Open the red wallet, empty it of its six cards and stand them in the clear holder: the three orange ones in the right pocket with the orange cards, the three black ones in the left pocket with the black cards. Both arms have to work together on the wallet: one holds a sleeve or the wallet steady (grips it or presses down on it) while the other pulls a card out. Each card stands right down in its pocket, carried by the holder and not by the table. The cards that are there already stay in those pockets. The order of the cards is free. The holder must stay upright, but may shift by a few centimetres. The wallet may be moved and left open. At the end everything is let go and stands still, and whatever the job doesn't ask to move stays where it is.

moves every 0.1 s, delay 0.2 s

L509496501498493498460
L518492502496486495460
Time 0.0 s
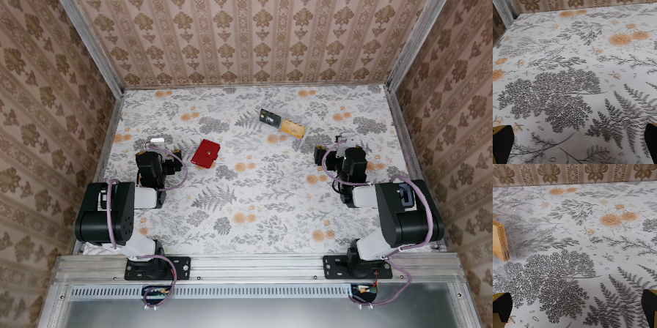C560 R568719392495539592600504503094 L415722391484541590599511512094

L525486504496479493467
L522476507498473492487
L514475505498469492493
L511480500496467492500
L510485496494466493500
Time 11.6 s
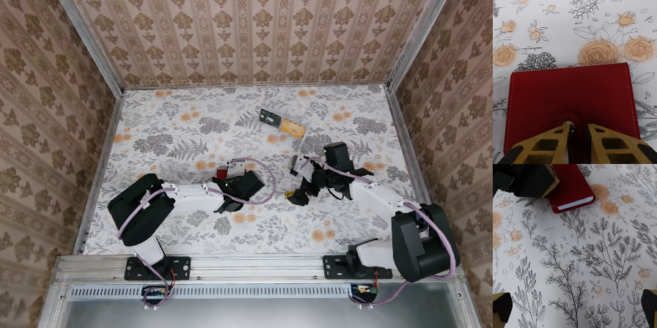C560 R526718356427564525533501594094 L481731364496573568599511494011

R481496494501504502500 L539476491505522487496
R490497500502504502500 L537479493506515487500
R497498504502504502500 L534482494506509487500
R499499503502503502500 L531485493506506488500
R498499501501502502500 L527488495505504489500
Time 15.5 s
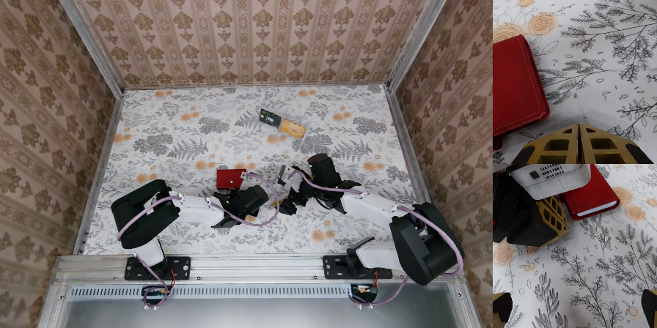C560 R518722352427563527535501594094 L495735356522571567594504465000

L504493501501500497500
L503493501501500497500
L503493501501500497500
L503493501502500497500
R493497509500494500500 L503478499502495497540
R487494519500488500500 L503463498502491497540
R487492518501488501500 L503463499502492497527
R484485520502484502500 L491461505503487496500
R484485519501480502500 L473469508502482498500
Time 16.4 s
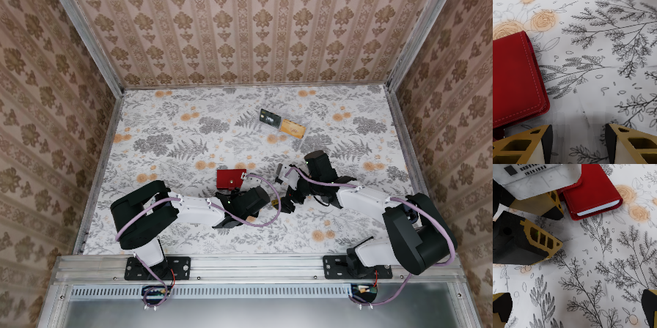C560 R516723355427564523531502595094 L496732355520571567595504468039

R480489521500481501500 L461474510501479500500
R479493517499483501500 L459471511502477499500
R480497509498484501500 L459475513503478499500
R480498508497486501500 L463481511503481499500
R485497504497489502500 L473487508503486499500
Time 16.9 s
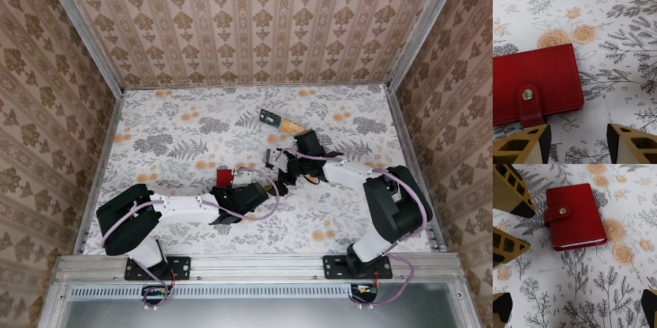C560 R508720366424563513515498599094 L487725356508571570599503486041

R486496501497490502500 L482493505503491499500
R487496500497490502500 L488497503503494499500
R486496502497490501500 L490499503503496500500
R488497501497491501500 L492499503503496500500
R491498497496492501500 L495497504503497499500
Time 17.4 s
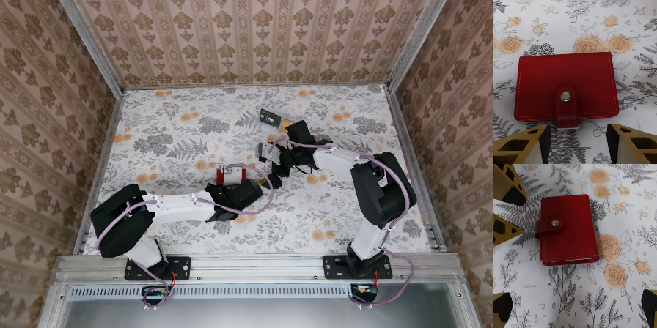C560 R503720372423563506507498600094 L481724357500571571600502498041

R495501494496494501500 L496496505503497499500
R496504493496495502500 L496496505503497499500
R497506493496495502500 L496496505503497499500
R497508493497495502500 L496496504503497499500
R497506493497496502500 L495496504503497500500
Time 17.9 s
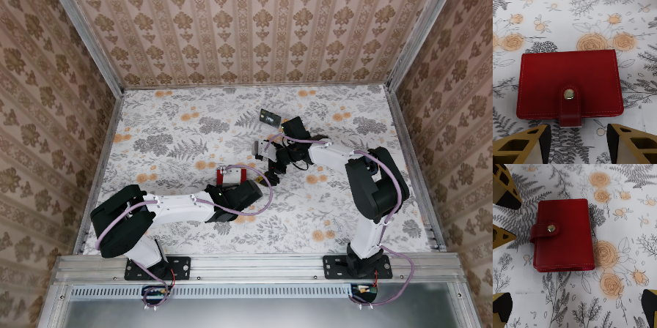C560 R501720373423564503503498600094 L480725357499571571600502498041

R497502494498496502500 L495497504503497500500
R498501493498496502500 L495497504503497500500
R498502493498496502500 L495497504502498500500
R498502493498496502500 L495497504502498500500
R498502493498496502500 L495497504502498500500
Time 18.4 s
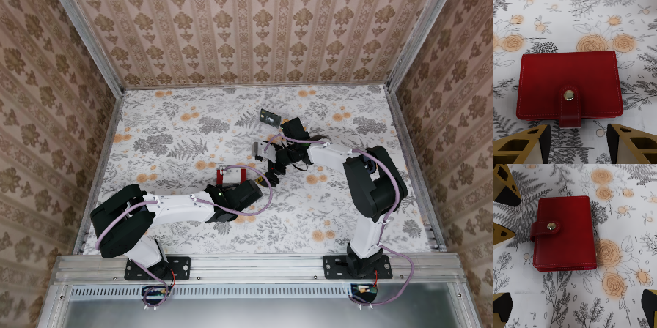C560 R501722373423564503503499600094 L480725357499570571600502499041

R498502493497496502500 L496497504502498500500
R499502493497496502500 L496497504502498500500
R499502493497497502500 L496497503502498500500
R499502494498497501500 L497496503
R499502494498497501500 L497497503
R500502494498497501500 L497497503
R500502495498497501500 L497497503
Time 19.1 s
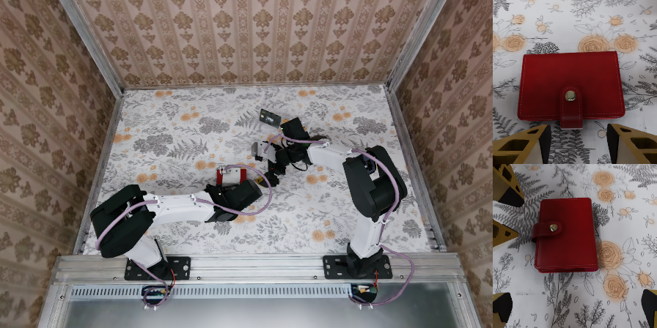C560 R500722373423563502502499600094 L480725358499570571600502499041

R500502495497497501500 L497497503
R500502495497498501500 L497497503
R500502495497498501500 L497497503
R500502495497498501500 L498497502
R500502495497498501500 L499498501
R500502495497498501500
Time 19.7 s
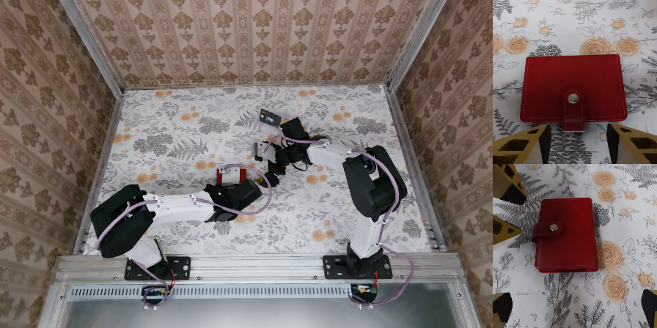C560 R500722373423563502501499600094 L479725358498569572600502500041

R500502495497498501500
R500502495498498501500
R500501496
R501501497
R501501497
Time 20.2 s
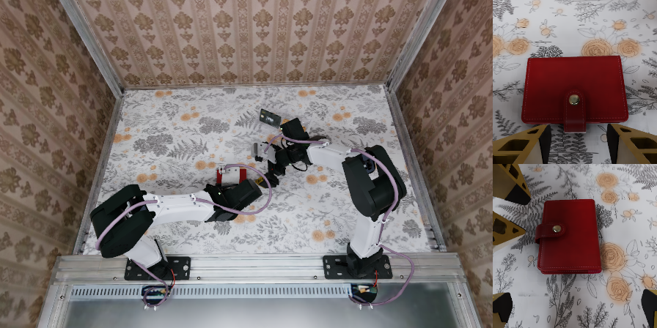C560 R500722372422562500500500600094 L479724358498569572600502501041

R501501498
R501502498
R502502498
R502502498
R501502498
R502502498
R502502498
R502502498 L499503509
R502502498 L498506518
R502502498 L499506516
R502502498 L502511516
R502502498 L505515513498504502500
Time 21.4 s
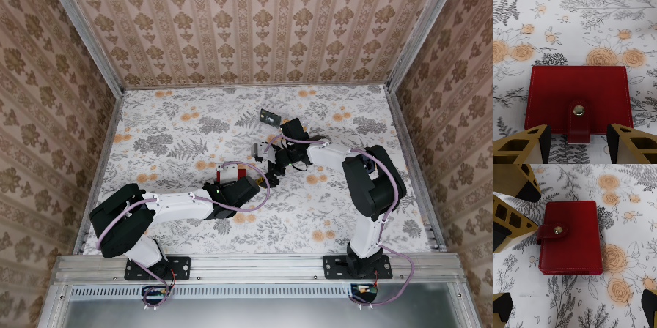C560 R500722372422562500499500600094 L477724362497568573600500505041

R501502498 L505518514497504503500
R501502498 L505516510497504503500
R501501499 L507517505496505502500
L508517503496505501500
L508518502496505501500
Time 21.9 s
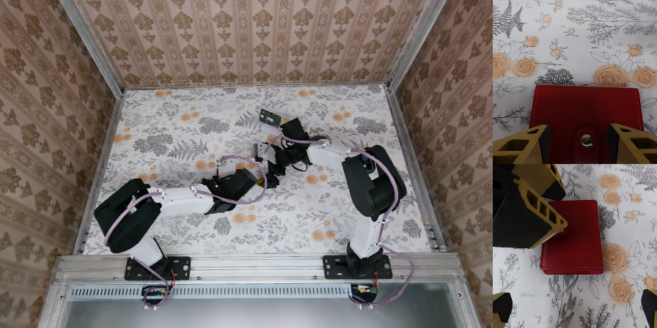C560 R500722371422562499499500600094 L476725367495566575600500506041

L507520502496505502500
L506521501496505502500
L505522501496505502500
L504519500496504502500
L505516499496504502493
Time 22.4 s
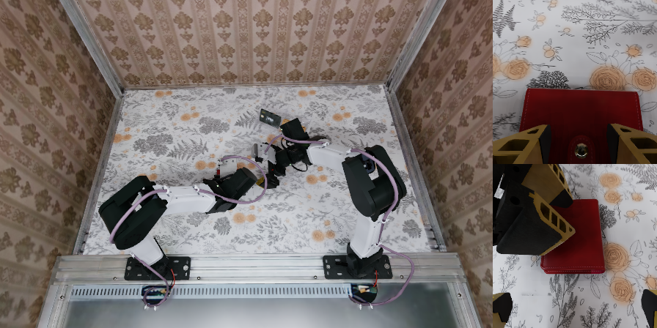C560 R500722371422562499499501600094 L477728369496566575600499506041

L505513498496504502493
L505513498496504502486
L505513498496504502486
L505513498496504502486
L504513497496504503486
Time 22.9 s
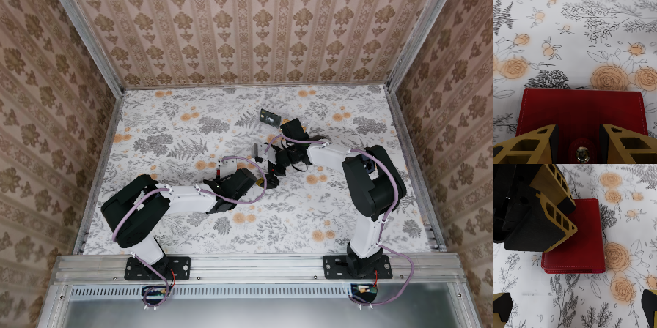C560 R500722371422562499499501600094 L477729370496566575600499506027

L504513497496504503488
L504513497496504503491
L504513497496504503494
L504513497496504503500
L504513497496504503500
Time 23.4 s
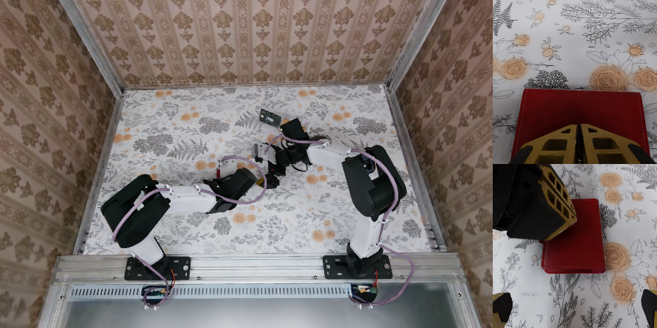C560 R500722371422562499499501600094 L477729370496566575600499506001

L504511497496504502500
L504506498498503501500
L503505498497503500500
L503505498498502500500
L502505498498502500500
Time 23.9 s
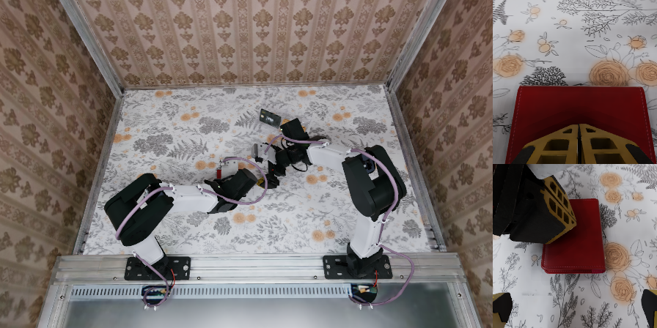C560 R500722371422562499499501600094 L478731370497567574600501504000

L501505498
L501505497
L500505497
L500505497
L500505497
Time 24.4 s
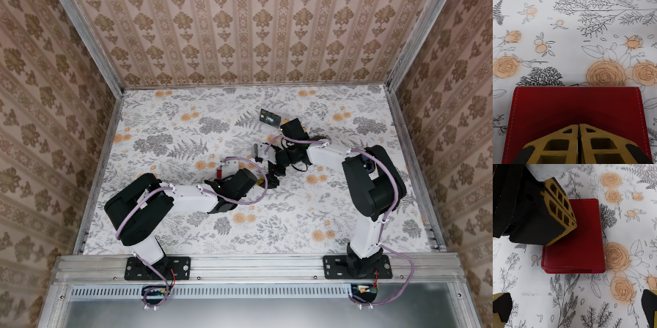C560 R500722371422562499499501600094 L478731370498567574600501503000

L500505497
L500505497
L500505497
L500505498
L500505498
L500505498498501501536
L499504497498501501536
L499504497498501501522
L498502498
L498501499
L498501499
L498501499
L498501499
L498502498
L498503498
L498504497
L498505497
L498506496
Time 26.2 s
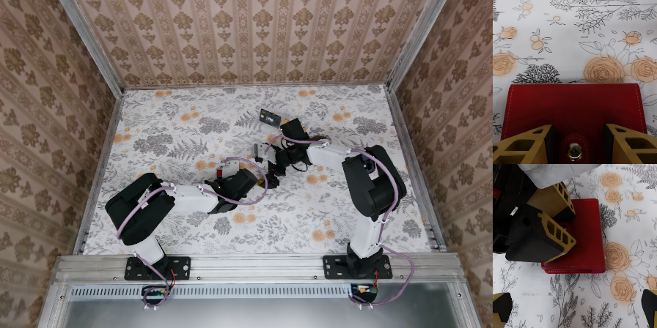C560 R500722371422562499499501600094 L479732369499568573600500501035

L498506496
L498506496
L497506496
L497506496
L497506496
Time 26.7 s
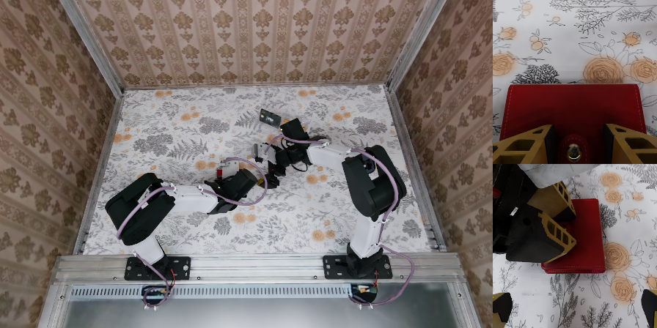C560 R500722371422562499499501600094 L479732369499568574600500502035

L496506497
L496506497
L496506497
L497506496
L497506496
L497506496
L497506496
L496506497
L496506497
R493507499500500506500 L496506497
R486514499499499513500 L497506496
R480520498499499519500 L496506497498499502500
R475518500500499523500 L496506497498499502500
R472506503503499519500 L496506497498499502500
R470496506506499515500 L497506496
R470490506507499510500 L497506496
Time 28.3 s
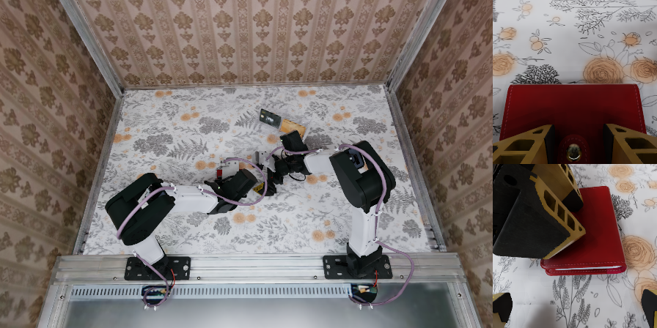C560 R497733369415553496500507600094 L479732369499567574600500502035

R475492505506499507500 L496506497
R480496504504500505500 L496506497498499502500
R486495506504501504500 L496506497498499502500
R486494508504501504500 L496506497498499502500
R486494508505501503500 L496506497498499502500
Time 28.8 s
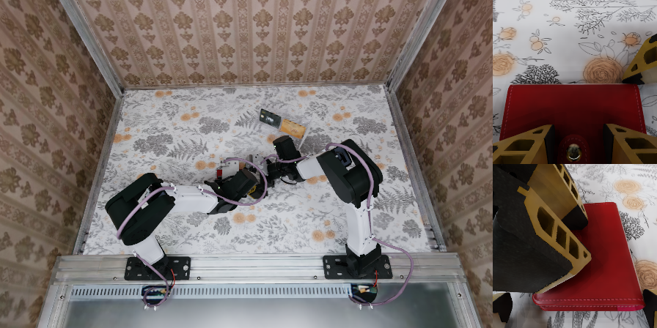C560 R490735368411546495498505600094 L479732369499567574600500502035

R485497508504501503500 L496506497498499502500
R484497508505501503500 L496506497498499502500
R484496510505501503500 L496506497
R488495509505502502493 L497505497
R490495508504502501493 L497505497
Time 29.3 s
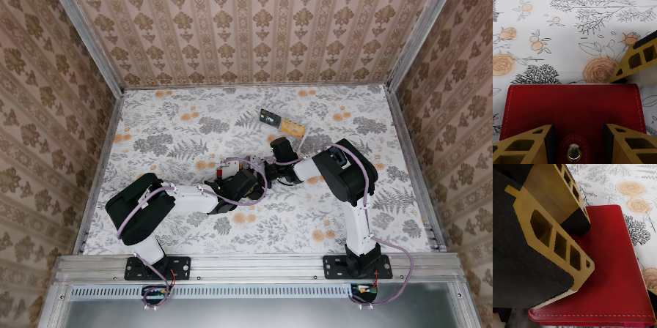C560 R487736368411544495497505600094 L479732369499567574600500502035

R492495508503502501486 L497505497
R493495508504502501486 L497505498
R493495507503502501486 L498505497
R493494505502501501486 L499505497497501501500
R493494505502501501486 L499505496497501502500
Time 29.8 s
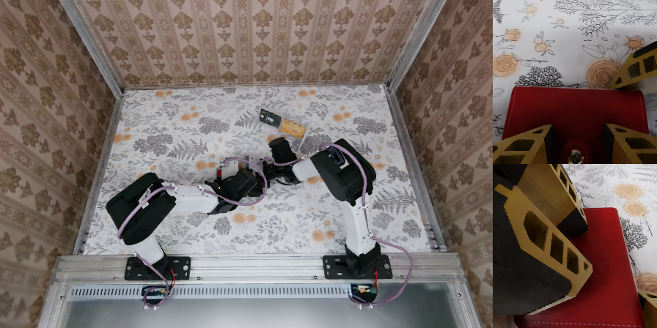C560 R486737369411544496497503600076 L478732370498566575600500504035

R493494505502501501493 L499505496497502502500
R493494505502501501493 L499505496497502502500
R493494505502501501493 L499505496497502502500
R493494505 L500505496497501501500
R493494505 L499505496497501501500
